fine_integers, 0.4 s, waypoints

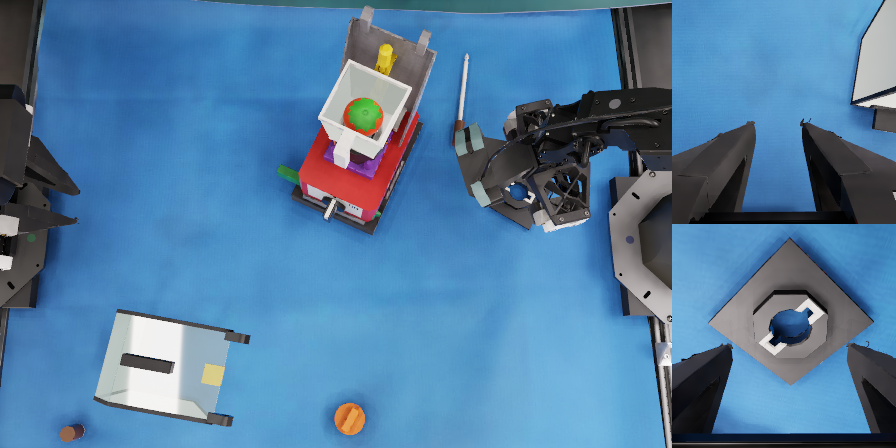R 72 -254 53, 0 -1 -100, 97 24 0, 62. L -8 262 226, 0 -50 -87, -100 -2 1, 24. Camera -153 3 790, 22 -1 -97, 1 -100 1
7227,-25391,5260,19327,24702,-76,6244,-786,26155,22568,19418,-19054,5105,2412

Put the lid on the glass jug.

7207,-25540,2233,19222,24776,-65,6364,-807,26166,22585,19401,-19061,5119,2528
